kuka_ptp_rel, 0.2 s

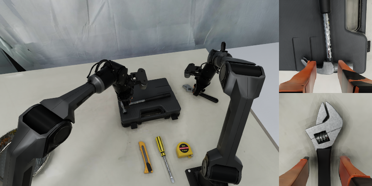R joints -23 127 -87 7 54 -72, 401 -435 21, 5 7 -100, 72 -70 -1, 41. L joints -43 128 -110 -2 63 47, 355 -68 117, 9 -14 -98, -100 2 -10, 32. Camera -92 -15 717, 60 -15 -78, -21 -98 2

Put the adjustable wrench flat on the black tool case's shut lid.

R: PTP_REL {A1 0.02, A2 -0.09, A3 0.24, A4 0.01, A5 -0.15, A6 0.00}
R: GRIP(42.3)
